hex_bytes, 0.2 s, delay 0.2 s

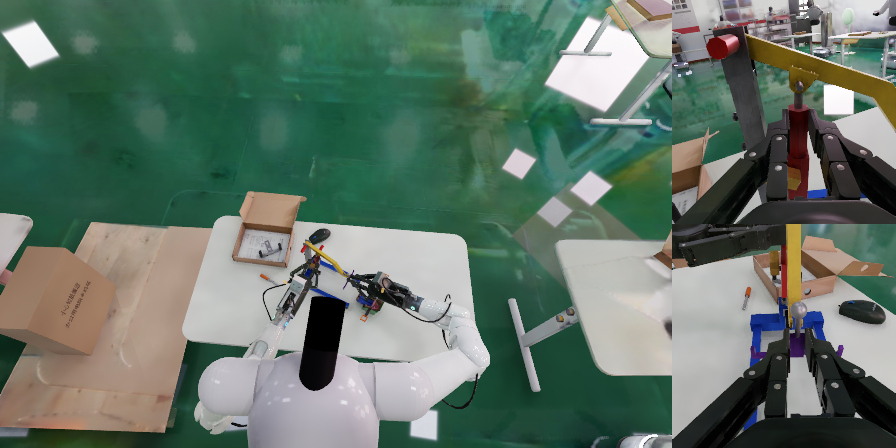R 76 1332 568, -84 28 47, 49 0 87, 14. L -60 1280 625, 44 -2 90, 89 11 -44, 18. Camera 1495, 1 85 52, 100 -1 0

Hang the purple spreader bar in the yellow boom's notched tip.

800800800800800800FFF800800800800800800E97
